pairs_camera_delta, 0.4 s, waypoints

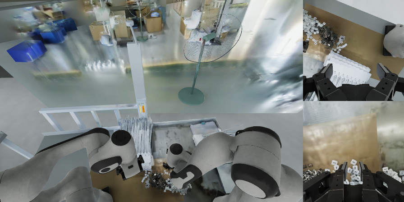R 144 490 967, 3 70 71, 99 6 -10, 24. L -108 367 722, 1 72 70, -91 30 -29, 85. Camera 1083, -3 -70 -71

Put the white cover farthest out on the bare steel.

R: position x=+2 y=+15 z=+24 rotation rx=+0.0 ry=-0.1 rz=+0.0 grip=+1 | L: position x=-2 y=-1 z=+1 rotation rx=+0.0 ry=+0.0 rz=+0.1
